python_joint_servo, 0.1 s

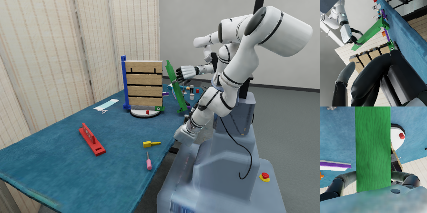R joints 48 -84 -24 -115 -94 89 -102, 295 -92 203, 72 8 -69, 14 96 26, 59, tips -4 85 134, -14 134 153, -15 87 76, -34 79 72, -51 80 66. L joints 19 -62 -33 -107 23 -14 -7, 155 241 104, 42 -91 5, 36 11 -93, 73, tips 5 78 138, 19 142 151, 21 87 84, 37 78 73, 54 80 67. Camera 1 906 486, 34 -85 -40, -93 -37 -1
right.servo_j([0.840, -1.462, -0.423, -2.009, -1.647, 1.557, -1.776])
right.gripper.move(0.059)
right.move_thumb(-0.004, 0.085, 0.134)
right.move_index(-0.014, 0.134, 0.153)
right.move_middle(-0.015, 0.087, 0.076)
right.move_ring(-0.034, 0.079, 0.072)
right.move_little(-0.051, 0.080, 0.066)
left.servo_j([0.328, -1.084, -0.570, -1.868, 0.409, -0.242, -0.122])
left.gripper.move(0.073)
left.move_thumb(0.005, 0.078, 0.138)
left.move_index(0.019, 0.142, 0.151)
left.move_middle(0.021, 0.087, 0.084)
left.move_ring(0.037, 0.078, 0.073)
left.move_little(0.054, 0.080, 0.067)

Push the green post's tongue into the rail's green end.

right.servo_j([0.843, -1.487, -0.439, -1.947, -1.727, 1.559, -1.875])
right.gripper.move(0.013)
right.move_index(-0.014, 0.133, 0.153)
left.gripper.move(0.078)
left.move_ring(0.037, 0.078, 0.072)
